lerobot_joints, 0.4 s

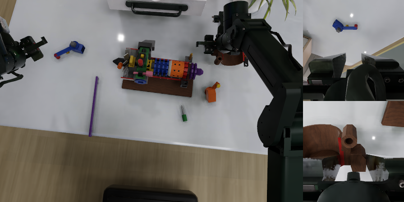R joints 6 158 130 -40 3 4, 584 -189 81, 32 3 -95, -4 100 2, 44. L joints 15 113 68 -8 1 -16, 462 378 211, 55 14 -83, -46 88 -15, 35. Camera 207 12 773, 24 2 -97, 7 -100 0
{"right_j1.pos": 6.3, "right_j2.pos": 158.1, "right_j3.pos": 129.8, "right_j4.pos": -40.0, "right_j5.pos": 2.5, "right_j6.pos": 3.8, "right_grip.pos": 52, "left_j1.pos": 15.1, "left_j2.pos": 112.6, "left_j3.pos": 67.5, "left_j4.pos": -8.0, "left_j5.pos": 1.0, "left_j6.pos": -16.4, "left_grip.pos": 42}

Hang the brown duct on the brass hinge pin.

{"right_j1.pos": 6.4, "right_j2.pos": 157.9, "right_j3.pos": 129.7, "right_j4.pos": -40.0, "right_j5.pos": 2.9, "right_j6.pos": 4.0, "right_grip.pos": 0, "left_j1.pos": 15.1, "left_j2.pos": 112.6, "left_j3.pos": 67.5, "left_j4.pos": -8.0, "left_j5.pos": 1.0, "left_j6.pos": -16.4, "left_grip.pos": 43}
